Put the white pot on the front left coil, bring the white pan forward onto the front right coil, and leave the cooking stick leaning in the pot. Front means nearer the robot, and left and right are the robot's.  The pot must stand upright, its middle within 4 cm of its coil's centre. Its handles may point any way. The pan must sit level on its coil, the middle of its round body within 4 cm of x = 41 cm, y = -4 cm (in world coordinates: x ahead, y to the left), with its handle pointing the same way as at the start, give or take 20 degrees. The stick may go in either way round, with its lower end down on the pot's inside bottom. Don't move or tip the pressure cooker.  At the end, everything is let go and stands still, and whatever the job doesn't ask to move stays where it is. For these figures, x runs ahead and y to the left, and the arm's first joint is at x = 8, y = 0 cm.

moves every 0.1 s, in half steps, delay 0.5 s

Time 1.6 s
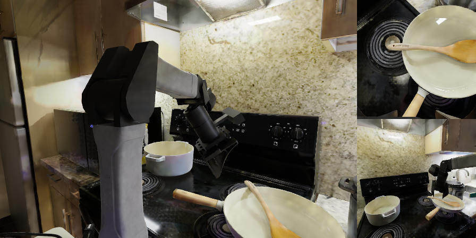C508 R523562397550586509504508400062

R481532499492532514500
R482530497492524514500
R481530494492522514500
R482528497492522514500
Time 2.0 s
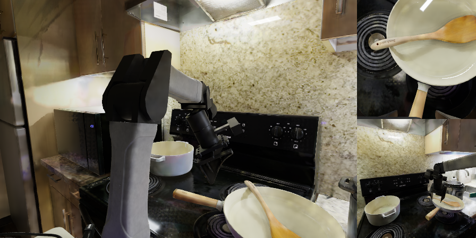C508 R522567398543590497482505402062

R481530499492522514500
R484526498492516514500
R483524495493514512500
R483522495493512512500
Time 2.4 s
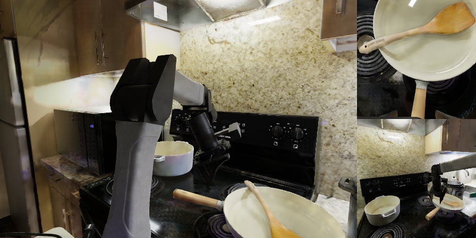C508 R521570400539592491469504405062

R485518494494508510500
R487518495493506508500
R488516493493504508500
R488516493493502508500
